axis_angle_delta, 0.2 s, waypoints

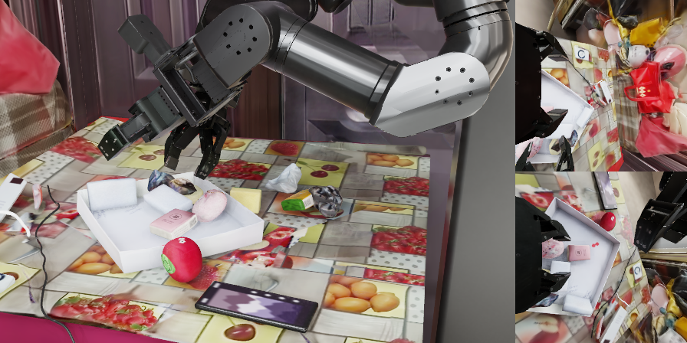R 380 80 105, 22 48 -85, 92 -39 1, 66. L 422 238 196, 75 -13 -65, -18 -98 0, 94. Camera -21 1116 510, 23 -91 -35, -97 -25 1

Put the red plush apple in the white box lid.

right position: 0.1 -5.1 4.7; rotation: 0.17 -0.13 -0.98 9.8; gripper: 6.7
left position: -3.8 1.5 -0.1; rotation: 0.29 0.95 -0.08 6.1; gripper: 9.4
